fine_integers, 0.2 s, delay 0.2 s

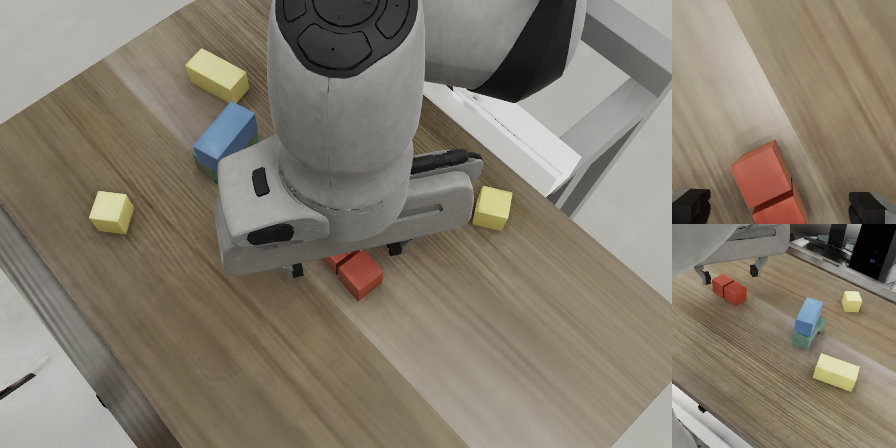R 317 157 45, 1 2 -100, 88 -47 0, 78. Camera 470 323 558, -29 -34 -90, -75 66 -1
31676,15706,4516,-26846,-16045,-343,7800

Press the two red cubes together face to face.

31048,15610,5009,-31241,-2884,-72,7784
